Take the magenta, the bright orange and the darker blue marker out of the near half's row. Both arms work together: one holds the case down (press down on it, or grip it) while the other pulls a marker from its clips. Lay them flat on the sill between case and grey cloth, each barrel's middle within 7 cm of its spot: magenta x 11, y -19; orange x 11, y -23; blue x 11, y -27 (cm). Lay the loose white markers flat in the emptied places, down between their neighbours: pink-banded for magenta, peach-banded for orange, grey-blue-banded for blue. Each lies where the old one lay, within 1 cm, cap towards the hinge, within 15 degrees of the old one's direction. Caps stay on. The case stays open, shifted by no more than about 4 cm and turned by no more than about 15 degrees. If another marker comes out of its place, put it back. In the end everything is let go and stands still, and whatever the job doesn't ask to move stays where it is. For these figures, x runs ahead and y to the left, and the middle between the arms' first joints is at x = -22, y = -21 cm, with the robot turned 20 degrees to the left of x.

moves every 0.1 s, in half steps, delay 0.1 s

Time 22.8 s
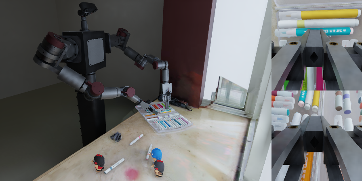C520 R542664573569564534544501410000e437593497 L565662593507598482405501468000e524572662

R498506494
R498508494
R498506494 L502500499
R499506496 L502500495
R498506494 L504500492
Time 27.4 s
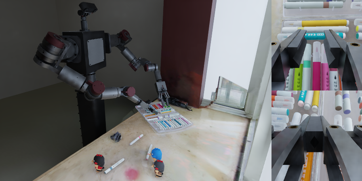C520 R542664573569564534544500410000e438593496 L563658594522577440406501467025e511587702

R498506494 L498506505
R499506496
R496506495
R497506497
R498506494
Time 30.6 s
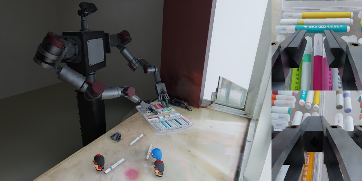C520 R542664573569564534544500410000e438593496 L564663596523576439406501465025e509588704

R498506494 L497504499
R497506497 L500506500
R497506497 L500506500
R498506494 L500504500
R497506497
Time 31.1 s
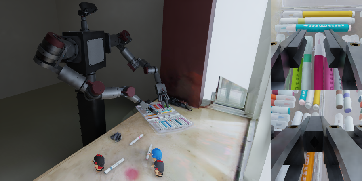C520 R542664573569564534544500410000e438593496 L564664596523576439406501465025e508588704

R497506497 L498504501
R498506494 L498504501
R498508494 L500504500
R496506495 L499506498
R497506497 L500500500
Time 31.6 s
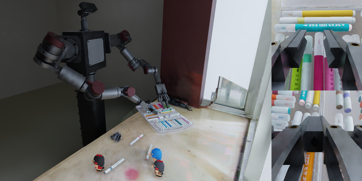C520 R542663573569564534545500411000e438593496 L564664596524575439406501465025e508588703

R493526481 L500500500
R499506496
R493528479498504505500
R496508495
R494532477498504505500
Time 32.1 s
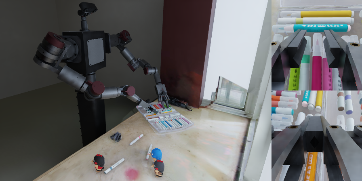C520 R542663574569564534545500411000e438593496 L564664596523575438406501465025e508588703

R499508496
R498506494 L500502500500500500491
R498506494 L500502500500500500491
R498506494 L500500500500500500478
R496506495 L500502500500500500481
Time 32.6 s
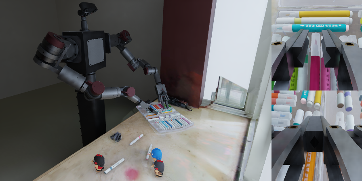C520 R542664573569564534544500410000e438593496 L564664595523575438406501465012e508588703

R496506495 L501502502500500500489
R499506496 L501502502500500500489
R499506496 L500502500500500500489
R497506497
R497506497
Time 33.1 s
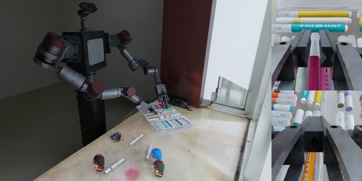C520 R542664573569564534544500410000e438593496 L564664595523575438406501465012e508589703

R496506495
R496506495
R497506497
R497506497
R497506497
R499506496
R499506496
R497506497
R497506497
R496506495
R497506497 L499498503497500499490
R497506497 L499494503
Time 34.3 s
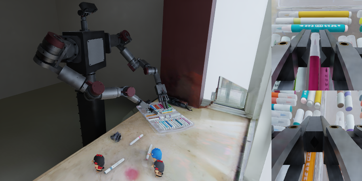C520 R542664573569564534544500410000e438593496 L564664595524574437406501466012e508589704

R497506497 L499496503495500498490
R498506494 L499494503493500498490
R496506495 L497494503493498498490
R497506497 L499494503493498498490
R499506496 L498496505493500498490
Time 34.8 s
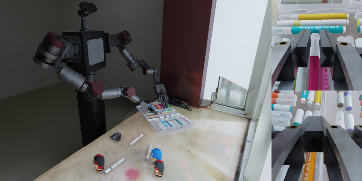C520 R542664573569564534544500410000e438593496 L564663596525571434406501466012e505589707

R497506497 L499492504490500497490
R496506495 L499492504490500497490
R498506494 L498492505490500497490
R497508497 L499496503
R497506497
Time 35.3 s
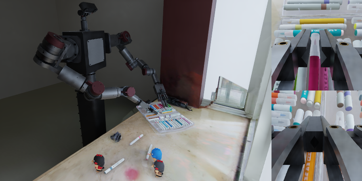C520 R542664573569564534544500410000e438593496 L563661596527564428406501466012e503589711

R499506496
R498506494
R496506495
R496506495
R499506496
R497508497
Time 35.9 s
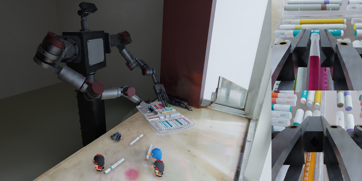C520 R542663573569564534544500410000e438593496 L563661596527564428406501466012e503589711

R497506497
R496506495
R496506495
R498506494 L494486496505500502490
R497506497 L490470491510500503490
R497506497 L484440478510500503490
